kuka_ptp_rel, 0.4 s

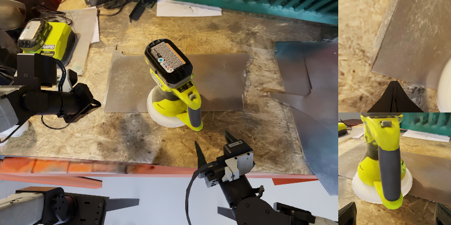R joints 78 71 7 49 53 12, 187 -70 128, 90 40 -17, 41 -91 2, 75. L joints 4 76 39 -27 17 -35, 294 271 70, 44 -26 -86, 46 -75 47, 0. Camera 58 3 559, 42 8 -91, 9 -99 -4

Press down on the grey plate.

R: PTP_REL {A1 -0.76, A2 10.07, A3 -0.15, A4 13.23, A5 -1.23, A6 -3.41}
R: GRIP(74.4)
L: PTP_REL {A1 -0.74, A2 1.71, A3 -0.92, A4 2.86, A5 -0.11, A6 -0.96}
